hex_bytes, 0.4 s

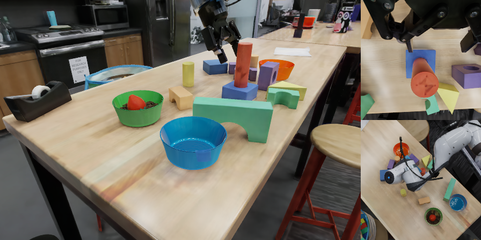R 150 162 658, 42 85 -31, 63 -3 77, 88. Camera 262, -1 48 88, 100 1 0

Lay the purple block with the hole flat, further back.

71EA1980B7DF6B57C9000
